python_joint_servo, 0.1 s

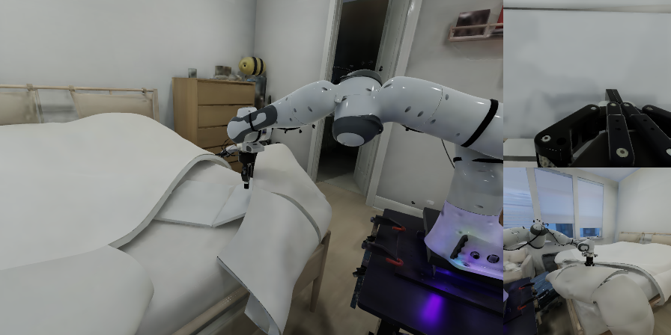R joints 26 75 -53 -64 56 111 131, 741 -52 130, -6 1 -100, 38 -92 -3, 0. Camera 200 809 561, 49 -81 -32, -85 -53 6
arm.servo_j([0.449, 1.313, -0.921, -1.112, 0.981, 1.938, 2.283])
arm.gripper.move(0.000)

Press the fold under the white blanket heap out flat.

arm.servo_j([0.442, 1.362, -0.907, -1.106, 1.002, 2.005, 2.276])
